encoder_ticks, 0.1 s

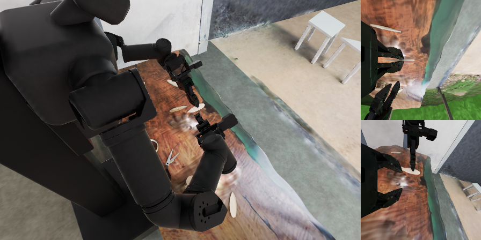R joints -4 -50 32 -105 -91 35 -8, 371 -116 121, 38 64 -67, 15 -76 -64, 59. L joints -24 20 -28 -80 97 61 36, 417 -5 101, 16 -59 -79, -1 -80 60, 4. Camera -21 -528 960, 30 47 -83, 84 -54 0
2004,1478,2409,850,1015,2451,1957,59,1780,2280,1725,1137,3151,2741,2453,4

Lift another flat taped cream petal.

2016,1415,2403,840,1050,2459,2006,60,1785,2283,1719,1110,3154,2749,2496,0
